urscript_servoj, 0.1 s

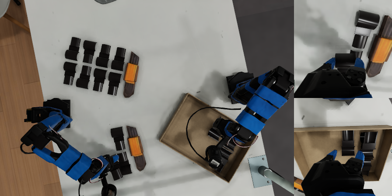R joints -46 -25 37 74 93, -118 -213 67, -4 4 -100, -65 -76 0, 49. L joints 44 8 10 64 68, -174 161 48, -10 -8 -99, 24 -97 6, 41. Camera 1 4 710, 2 0 -100, -14 -99 -1
servoj([-0.7948, -0.4332, 0.6488, 1.2959, 1.6304]) # right
rq_move(145) # right
servoj([0.7650, 0.1343, 0.1832, 1.1192, 1.1925]) # left
rq_move(163) # left

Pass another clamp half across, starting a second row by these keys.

servoj([-0.8267, -0.3864, 0.6426, 1.3119, 1.6185]) # right
rq_move(144) # right
servoj([0.8545, 0.2750, 0.0004, 1.2825, 1.1383]) # left
rq_move(214) # left
